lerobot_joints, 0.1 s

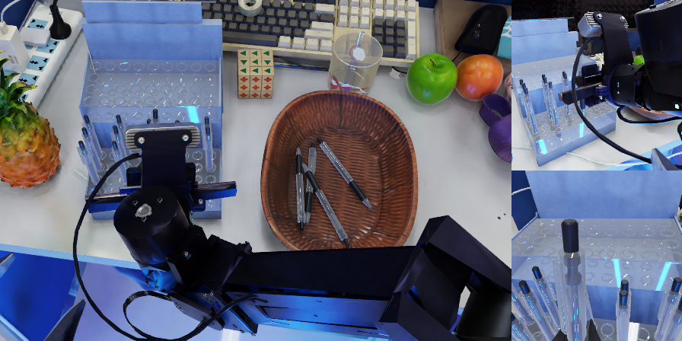R joints 57 119 72 33 46 16, 403 84 147, 96 18 -22, 16 -98 -10, 9. L joints -19 3 1 2 15 2, 216 185 185, 83 -55 -2, -55 -83 -1, 88. Camera -3 -1 724, 55 -5 -83, -4 -100 4
{"right_j1.pos": 57.3, "right_j2.pos": 119.3, "right_j3.pos": 71.7, "right_j4.pos": 32.5, "right_j5.pos": 45.6, "right_j6.pos": 16.4, "right_grip.pos": 11, "left_j1.pos": -18.8, "left_j2.pos": 3.2, "left_j3.pos": 1.1, "left_j4.pos": 2.3, "left_j5.pos": 15.3, "left_j6.pos": 1.6, "left_grip.pos": 100}

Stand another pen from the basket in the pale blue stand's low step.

{"right_j1.pos": 57.9, "right_j2.pos": 124.2, "right_j3.pos": 71.7, "right_j4.pos": 48.2, "right_j5.pos": 48.3, "right_j6.pos": 4.3, "right_grip.pos": 0, "left_j1.pos": -18.8, "left_j2.pos": 3.2, "left_j3.pos": 1.1, "left_j4.pos": 2.3, "left_j5.pos": 15.3, "left_j6.pos": 1.6, "left_grip.pos": 100}
